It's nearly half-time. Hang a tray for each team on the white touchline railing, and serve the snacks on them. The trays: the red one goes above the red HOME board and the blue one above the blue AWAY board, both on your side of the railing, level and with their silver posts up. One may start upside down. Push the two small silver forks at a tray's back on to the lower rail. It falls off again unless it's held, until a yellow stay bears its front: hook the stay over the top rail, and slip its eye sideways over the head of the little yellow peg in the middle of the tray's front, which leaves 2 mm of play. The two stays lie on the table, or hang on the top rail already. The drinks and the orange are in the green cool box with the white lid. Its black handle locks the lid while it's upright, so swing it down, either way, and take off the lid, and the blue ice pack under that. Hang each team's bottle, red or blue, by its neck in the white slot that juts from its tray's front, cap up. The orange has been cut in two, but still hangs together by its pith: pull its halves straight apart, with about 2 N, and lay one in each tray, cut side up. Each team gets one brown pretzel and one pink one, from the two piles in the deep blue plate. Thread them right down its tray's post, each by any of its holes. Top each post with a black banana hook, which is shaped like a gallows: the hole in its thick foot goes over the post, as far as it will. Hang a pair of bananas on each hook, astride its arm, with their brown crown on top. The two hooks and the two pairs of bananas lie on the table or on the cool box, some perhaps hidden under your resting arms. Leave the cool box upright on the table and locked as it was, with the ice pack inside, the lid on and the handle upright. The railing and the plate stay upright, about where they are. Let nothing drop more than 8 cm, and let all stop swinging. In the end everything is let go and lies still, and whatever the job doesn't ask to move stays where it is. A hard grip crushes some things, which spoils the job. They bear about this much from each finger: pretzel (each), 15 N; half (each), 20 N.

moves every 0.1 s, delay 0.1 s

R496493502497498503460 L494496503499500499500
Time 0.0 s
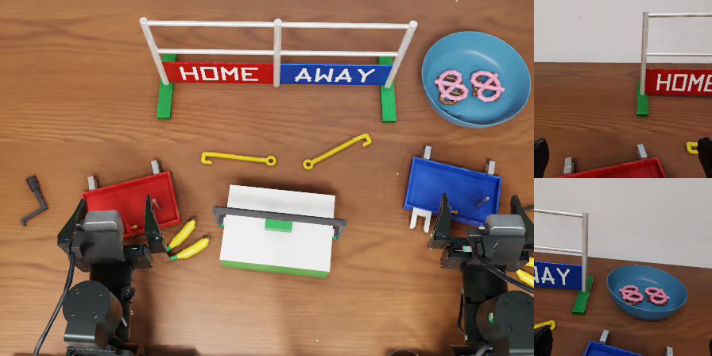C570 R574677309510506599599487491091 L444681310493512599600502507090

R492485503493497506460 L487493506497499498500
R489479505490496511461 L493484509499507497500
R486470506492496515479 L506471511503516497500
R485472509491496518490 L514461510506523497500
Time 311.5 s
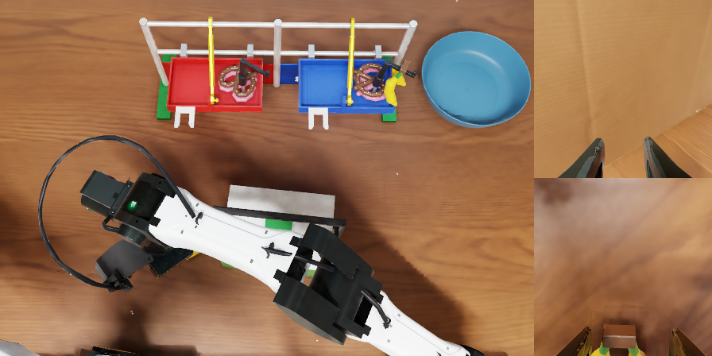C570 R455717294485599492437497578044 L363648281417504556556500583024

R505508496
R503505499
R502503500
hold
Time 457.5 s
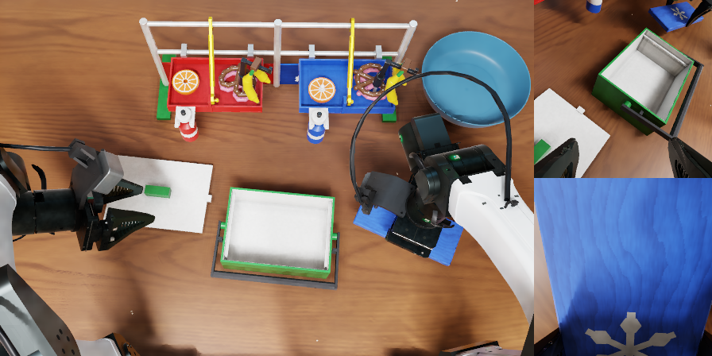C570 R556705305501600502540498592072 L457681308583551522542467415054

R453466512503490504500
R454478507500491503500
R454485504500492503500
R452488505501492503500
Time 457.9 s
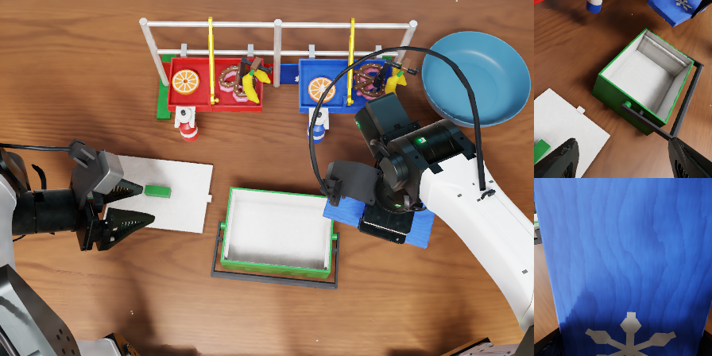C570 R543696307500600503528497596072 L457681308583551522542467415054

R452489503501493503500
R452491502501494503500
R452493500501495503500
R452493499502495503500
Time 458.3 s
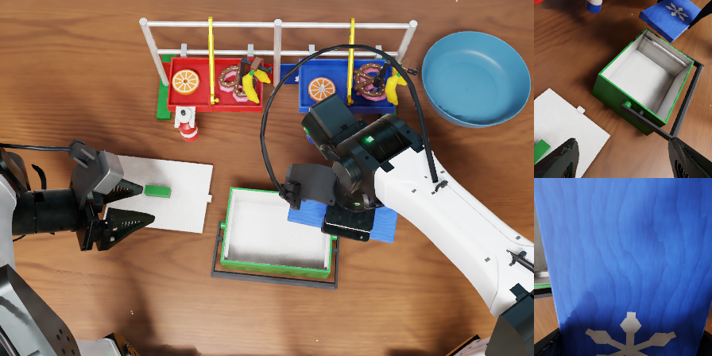C570 R526695307499600503518497598072 L457681308583551522542467415054

R452495497502495503500
R456496496502495503500
R461496497502496503500
R468496498502497503500
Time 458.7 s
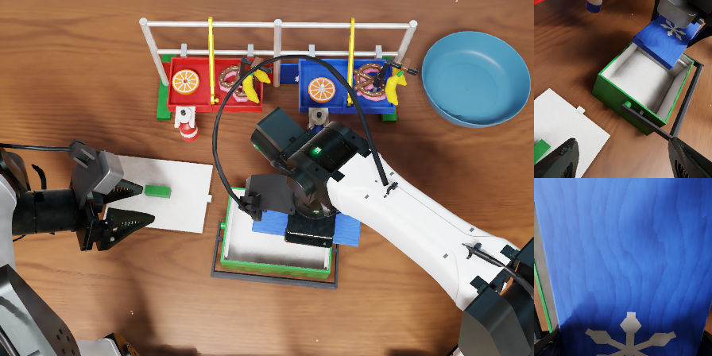C570 R515697305499600502512498599072 L457681308583551522542467415054

R475499501503498503500
R481502502503499503500
R485504503502499503500
R488505501
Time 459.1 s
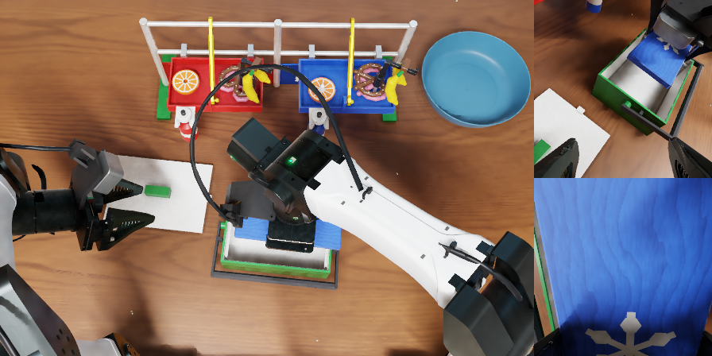C570 R508699304498600504510497599072 L457681308583551522542467415054

R490506500
R492507498
R493508497
R494509497
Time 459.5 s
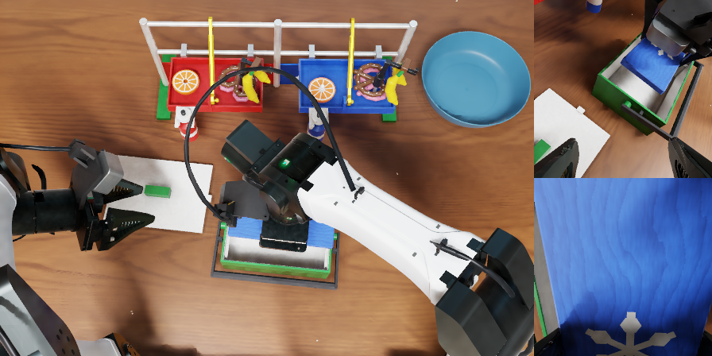C570 R506700305497600505510496599072 L457681308583551522542467415054

R495507497
R496504497
R497502498
R497501498
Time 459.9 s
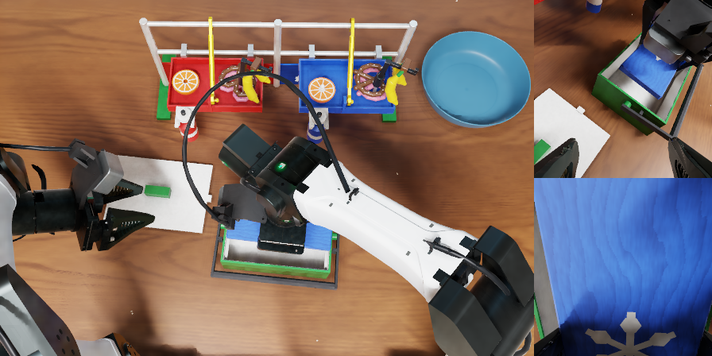C570 R506702304497600504510496599072 L457681308583551522542467415054

R497501498
R497501498
R497501499
R498501499
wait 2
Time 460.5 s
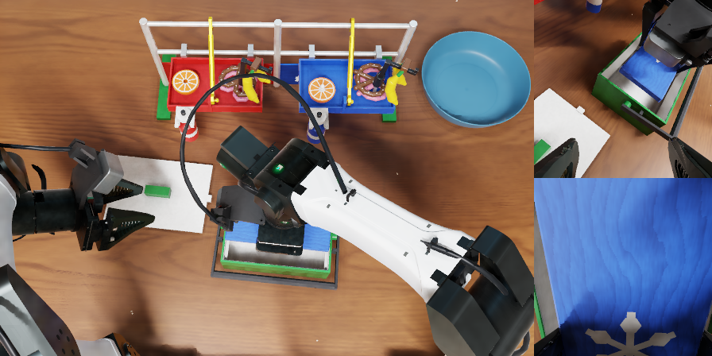C570 R505702304497600504509496599072 L457681308583551522542467415054

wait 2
R499502500500499500500
R498505500500499499500
R498508499
R499509499499499497500
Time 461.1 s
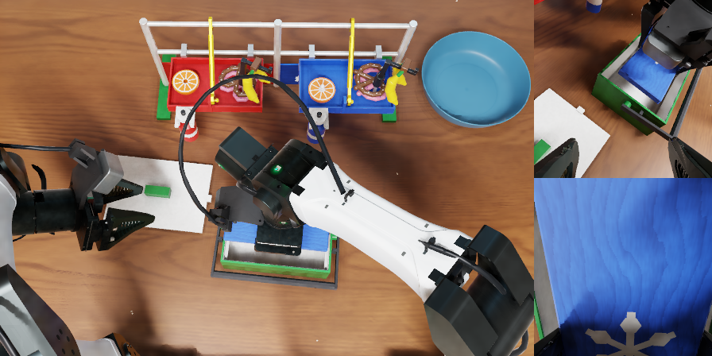C570 R504703304497600504509496600072 L457681308583551522542467415054

R500505499
R501502500
R501498501
R501497502
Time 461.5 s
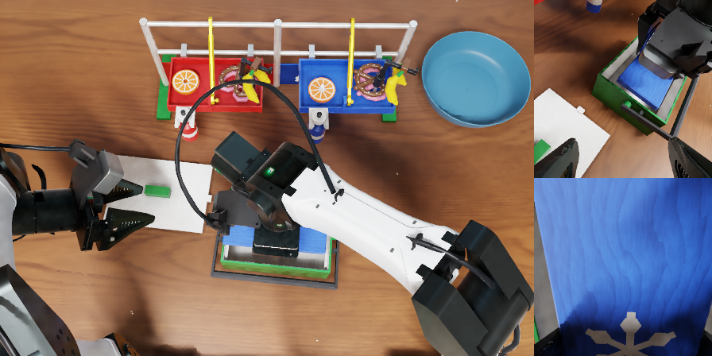C570 R504706303498600503508497600072 L457681308583551522542467415054

R500497502
R500497502
R500497502
R499497502
R499497502
R498497502
R498498502
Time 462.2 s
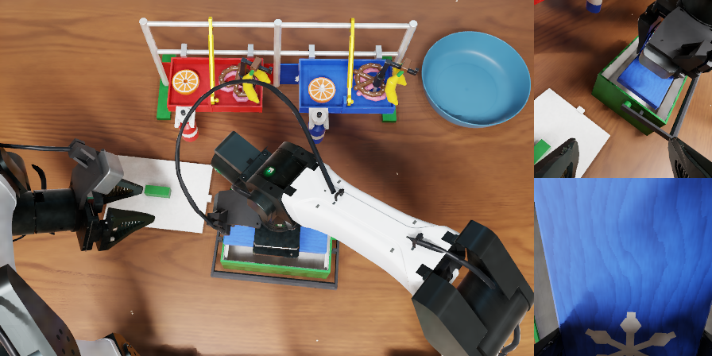C570 R504705303499600503508497600072 L457681308583551522542467415054

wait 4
R502500501
R504500502500501500500
R504500502
R503500501
R503501500
R503500500
R503500500
R503501500
R503501500
R503501499
R503501499
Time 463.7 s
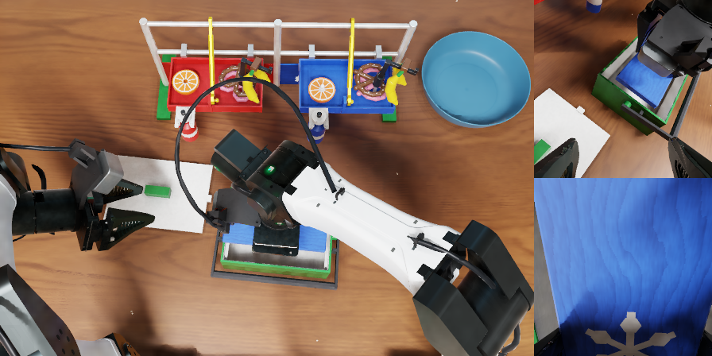C570 R504705304498600503508497600072 L457681308583551522542467415054

R502501498
R502500498
hold
hold
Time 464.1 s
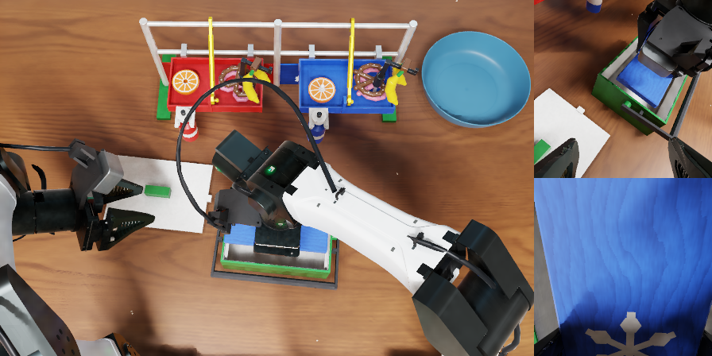C570 R504705303499600503508497600072 L457681308583551522542467415054

hold
R500498500
hold
R500498500
R499498501
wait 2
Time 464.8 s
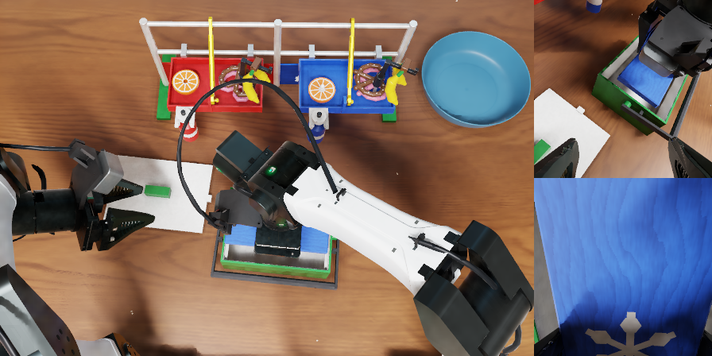C570 R505705303499600503508497600072 L457681308583551522542467415054

hold
R499500501
R499501501
R499503501
R499505501499500499500
R499508501
R499511501498500498500
R499511501
R499514501498500498500
R499517501497500497500
R499517501497500497500
R500515500497500497500
R499512501
R499511501
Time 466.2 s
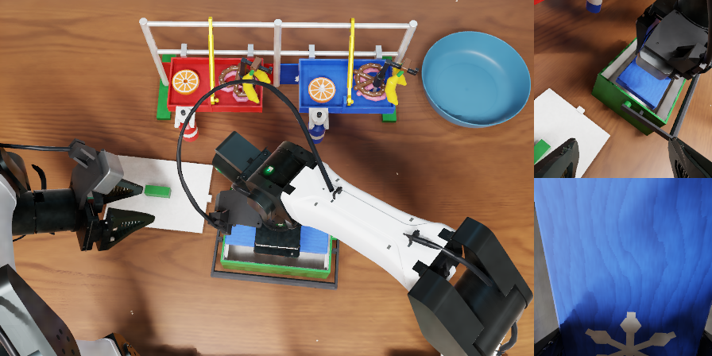C570 R505707303500600502509498600072 L457681308583551522542467415054

R499511501
R499511501
R499508501
R498504501
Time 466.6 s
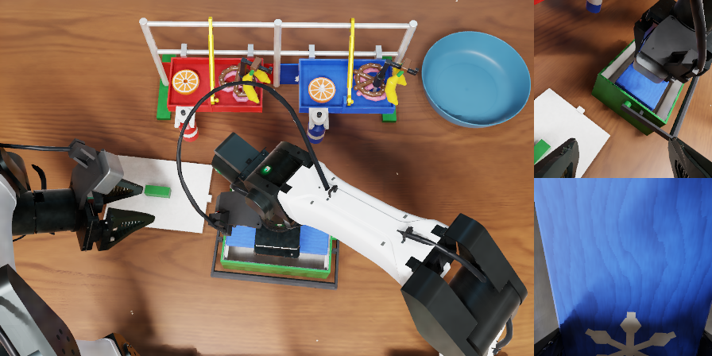C570 R505709303502600500509499600072 L457681308583551522542467415054

R498501502
R498500501
hold
hold
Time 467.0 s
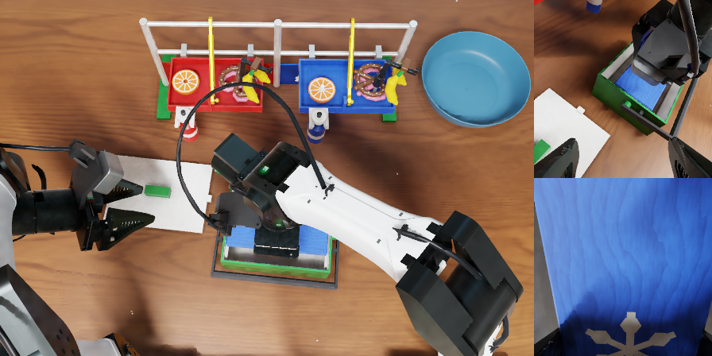C570 R505710303502600500509500600072 L457681308583551522542467415054

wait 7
R500500500500500500516 L500504503500503503495
R500500500500500500516 L500507506501507506495
R497487503502500502510 L498512509503511510495
R494476507503500503500 L494515512504514514495
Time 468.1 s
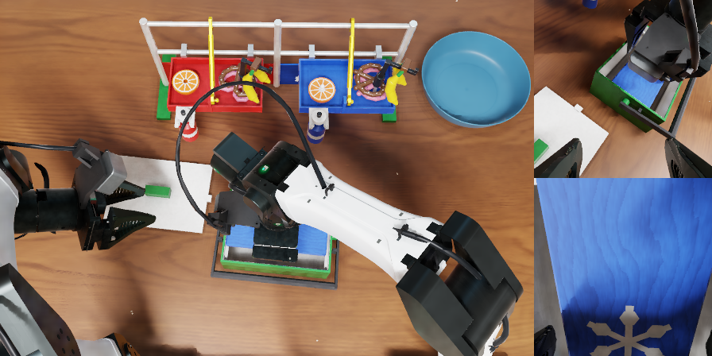C570 R504709304501600501509499600087 L457682308583553518540468414049

R508470507500503504500 L492517512505515516495
R524471505497506504500 L491518512506515517500
R525477502496505503500 L492514509505512512500
R523477499494504510500 L492514510504512513500
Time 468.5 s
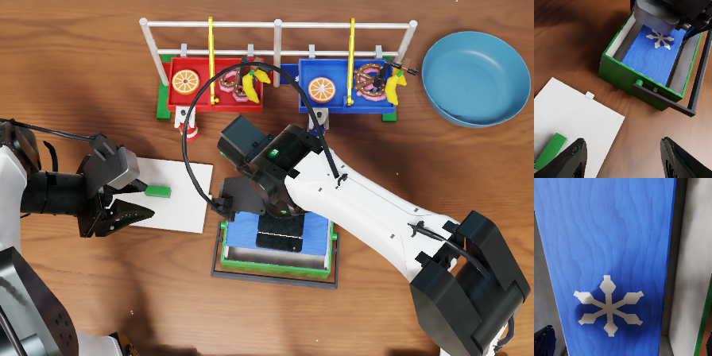C570 R509702308500600500515500599087 L456687311576565509530478407044

R524479495491503514500 L491515513505514514500
R528480492489504519500 L490517515506516516500
R529483488489504521500 L489518516506516517500
R524486484489502523500 L488518517506516517500
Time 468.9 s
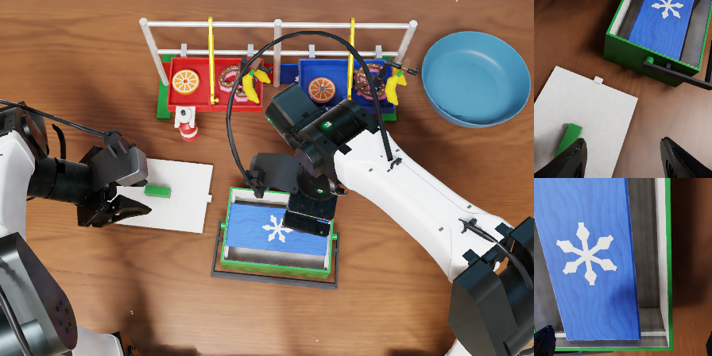C570 R517697310488599495522508597087 L454691314568573503521484404044

R521486483491502524500 L488517518506517517500
R517487483493502526500 L488517519506517518500
R514487484495502527500 L488518519506517518500
R512488484498502527500 L489520517504517518500
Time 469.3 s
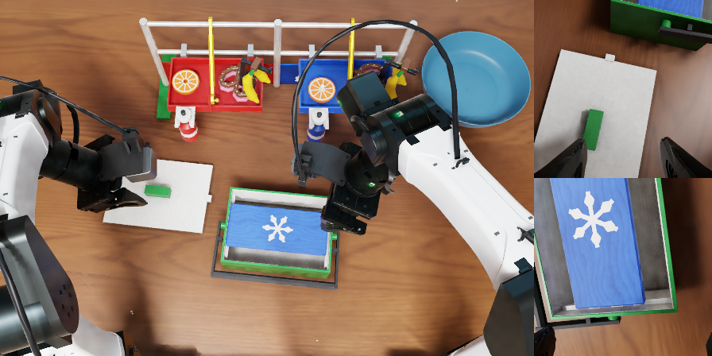C570 R526694309466594490527520594087 L452696319555583498507493401044

R511488485500502527500 L489522515503517517500
R510487485502502528500 L490525517504514516500
R508487487504502528500 L490525519506511515500
R501489487503500522500 L492518514504508510500
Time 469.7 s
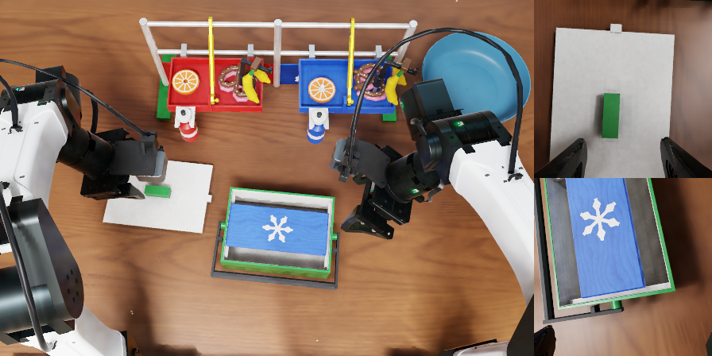C570 R533692308444583494529526592087 L450702323541591496493498400044

R500489487506500522500 L495511505500505506500
R503489489508502524500 L497508502499503503500
R508488488509503524500 L499506503500502502500
R505487488510502523500 L500505503
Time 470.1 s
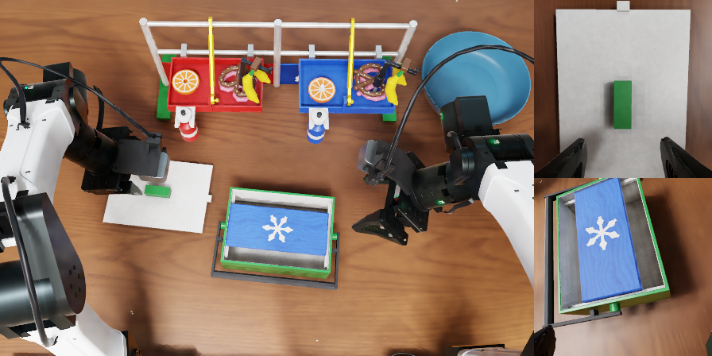C570 R536691308429571503529525592087 L448705325535594496489500401044

R502488488510501520500 L500505503
R501489488509501517500 L500504502
R501490488508501515500 L500502502
R501490489507502514500 L500500502
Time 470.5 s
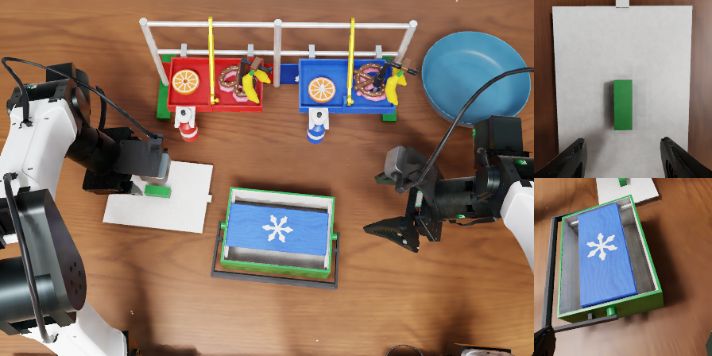C570 R540689308419557514530520593087 L448706325534594495488499401044

R501491489507502513500 L500499502
R500492489506502512500
R498494489504500509500
R496495490503499507500
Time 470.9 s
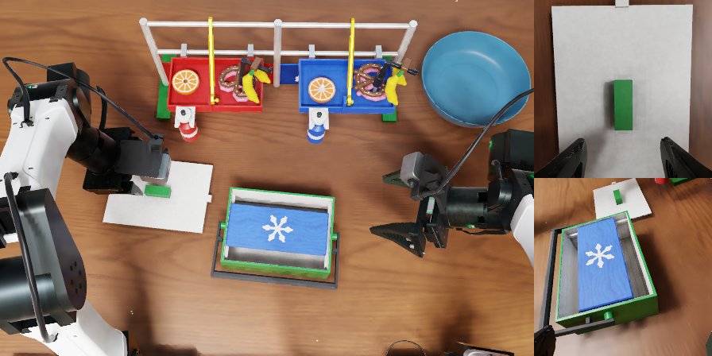C570 R541688307416550519531517593087 L448706325534594495488499401044

R495496491502499506500
R496497490501499505500
R496497491500499504500
R496498491500500504500
